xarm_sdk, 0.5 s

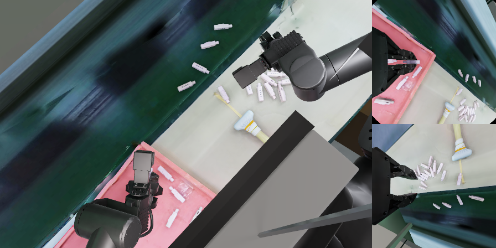R 364 -421 154, 23 -36 -90, 94 -15 31, 49. L 371 60 64, 29 -37 -88, -79 -61 -1, 13. Camera 160 135 1331, 18 -19 -96, -73 -69 0
right.set_servo_cartesian([363.7, -421.3, 154.1, 161.3, 17.8, 74.9])
right.set_gripper_position(384)
left.set_servo_cartesian([371.5, 59.5, 63.6, -179.5, -28.2, -52.4])
left.set_gripper_position(106)

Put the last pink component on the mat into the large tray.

right.set_servo_cartesian([363.6, -421.5, 154.1, 161.4, 17.8, 75.0])
right.set_gripper_position(396)
left.set_servo_cartesian([374.7, 71.0, 45.7, -179.9, -27.8, -51.1])
left.set_gripper_position(0)
